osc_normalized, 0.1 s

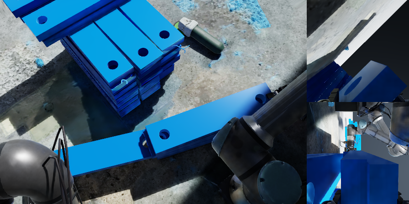R 222 -596 182, 27 96 4, -1 -3 100, 69. L 473 270 124, 96 -30 0, 21 67 71, 76. Camera 121 13 1100, 34 -24 -91, -57 -82 0

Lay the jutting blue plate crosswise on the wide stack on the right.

[-0.005, -0.014, -0.001, 0.000, 0.000, 0.000, 0.36, 0.000, 0.000, 0.000, 0.000, 0.000, 0.000, -0.73]
